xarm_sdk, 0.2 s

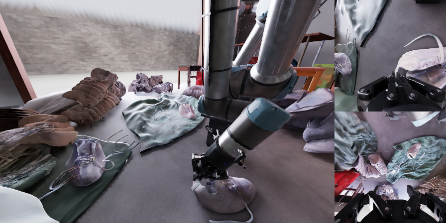R 377 -323 614, 47 3 -88, -1 100 3, 87. L -44 588 72, 42 15 -90, -78 -45 -43, 8. Camera -170 880 449, 63 -68 -38, -74 -67 -1
right.set_servo_cartesian([377.1, -322.9, 614.4, 177.7, 27.9, 179.3])
right.set_gripper_position(845)
left.set_servo_cartesian([-43.5, 588.1, 71.6, -154.2, -4.2, -61.8])
left.set_gripper_position(79)

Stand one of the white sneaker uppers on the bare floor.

left.set_servo_cartesian([-44.0, 588.7, 67.8, -154.1, -4.2, -61.9])
left.set_gripper_position(4)
